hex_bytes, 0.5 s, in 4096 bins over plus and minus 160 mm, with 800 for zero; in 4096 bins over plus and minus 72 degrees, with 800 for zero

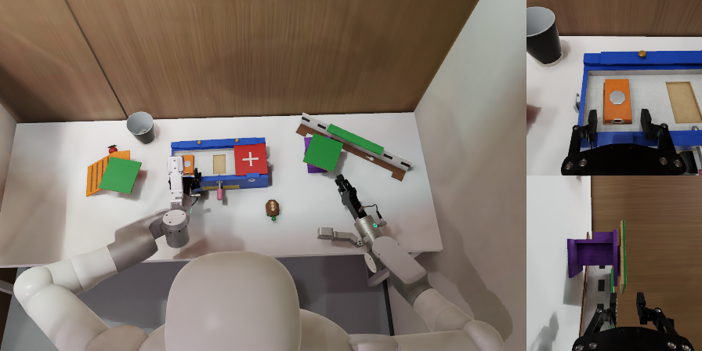R 248 1137 522, -40 0 92, 0 -100 0, 24. L -222 1134 546, -6 50 86, 100 0 7, 53. Camera 1228, 1 90 43, 100 -1 0

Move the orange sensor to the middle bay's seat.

800800800800800800AA77FB7FB8C28008017FE3CD
